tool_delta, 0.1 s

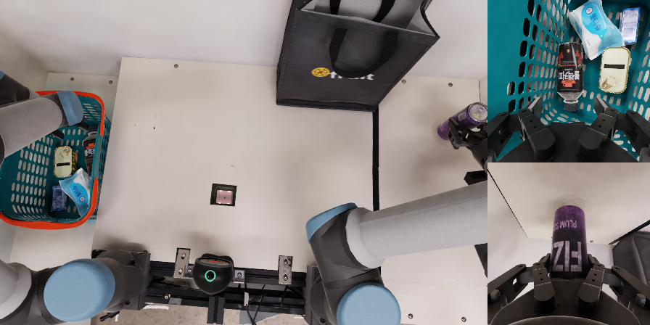R 583 912 316, -9 56 82, -99 0 -11, 53. L -502 1023 323, 29 95 -13, -95 27 -18, 80. Camera 1019, 0 98 22, 100 0 0

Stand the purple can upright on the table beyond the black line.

R514497508501499501528 L499503533500500500501
